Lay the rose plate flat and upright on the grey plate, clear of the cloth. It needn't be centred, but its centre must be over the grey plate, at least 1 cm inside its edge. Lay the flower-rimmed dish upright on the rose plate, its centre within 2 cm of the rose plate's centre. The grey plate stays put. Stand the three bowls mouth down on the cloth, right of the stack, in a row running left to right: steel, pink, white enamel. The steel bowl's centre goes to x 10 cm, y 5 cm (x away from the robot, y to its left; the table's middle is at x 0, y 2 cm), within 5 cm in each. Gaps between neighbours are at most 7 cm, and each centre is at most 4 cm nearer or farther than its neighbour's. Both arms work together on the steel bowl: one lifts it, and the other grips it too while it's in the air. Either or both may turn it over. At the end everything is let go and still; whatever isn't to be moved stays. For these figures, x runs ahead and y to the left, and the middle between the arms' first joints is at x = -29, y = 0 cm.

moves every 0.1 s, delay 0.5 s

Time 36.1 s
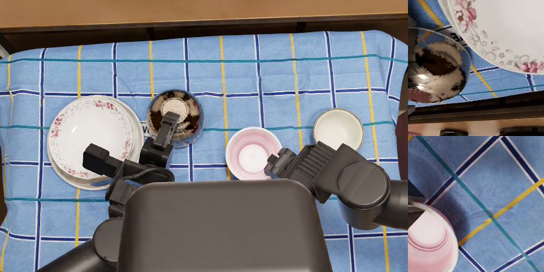C578 R531761286481597516425475561006e612668249 L479760310527560576520420556089e410694215

L498497492
L498496493
L498497492
L498498493
L499499495
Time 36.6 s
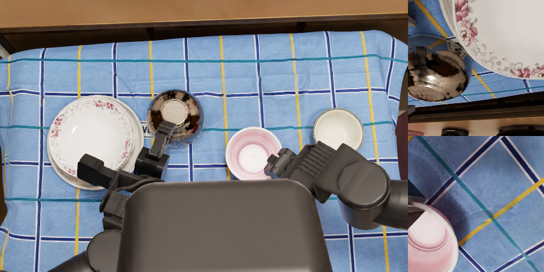C578 R531761286481597516425475561006e612668249 L477758305527559576520420556089e407692211

L500500497
L500501498
L500501498
L500501498
L500501498
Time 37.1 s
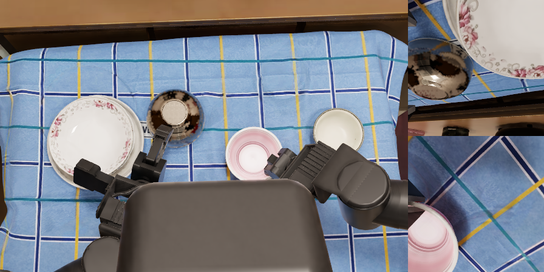C578 R531761286481597516425475561006e612668249 L476756303527560576520420556089e406691210

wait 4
R499492500499502502496 L504493502504503499508
R498483501498503505496 L507487503508505498508
R497481505497506510496 L509485504509506497513
R495484508496508514496 L510486503509507497509
R496486509495508515496 L510486504509507497507
R496487510495508515496 L510486505509507497500
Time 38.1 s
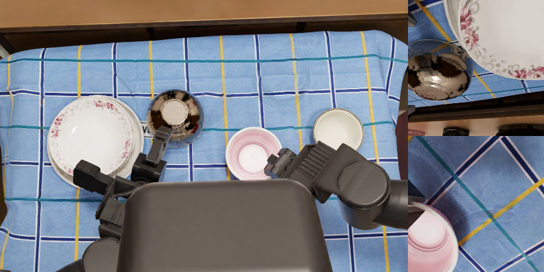C578 R531760286481597515425476562006e613668249 L476756302528559576520419556090e405691209

R497487512495509515496 L511487506509506497500
R496487510494509515496 L512488507509506497500
R496487511495509514496 L513488507510507497500
R496488511495508514496 L513488507510507497500
R495487511495508515496 L512490507509506497500
